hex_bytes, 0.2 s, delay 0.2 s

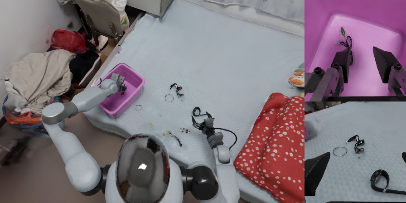R 325 1115 434, -26 31 92, 96 0 27, 98. L -186 1225 687, 20 85 48, 94 -2 -35, 35. Camera 1337, 2 91 42, 100 -2 0

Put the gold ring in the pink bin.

8008008008008008000008A29696227D1776841A2D
